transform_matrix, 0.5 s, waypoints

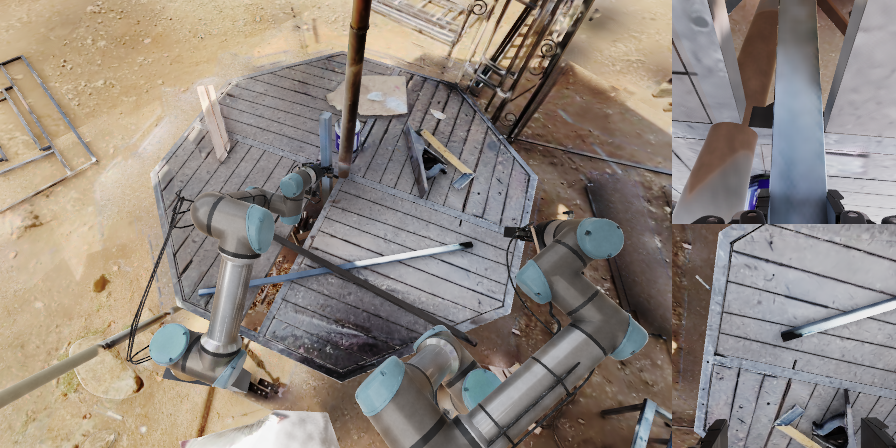R 379 -494 422, 49 2 -87, -1 100 1, 87. L 799 122 76, 78 -26 -57, 26 96 -8, 38. Camera -149 -61 1298, 49 7 -87, 15 -99 0
right matrix: -0.874 -0.013 0.486 0.379 -0.005 1.000 0.018 -0.494 -0.486 0.013 -0.874 0.422; gripper: 0.087
left matrix: -0.568 0.257 0.782 0.799 0.082 0.963 -0.257 0.122 -0.819 -0.082 -0.568 0.076; gripper: 0.038

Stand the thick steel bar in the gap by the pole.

left matrix: -0.590 0.254 0.766 0.806 0.080 0.963 -0.258 0.123 -0.804 -0.091 -0.588 0.068; gripper: 0.000
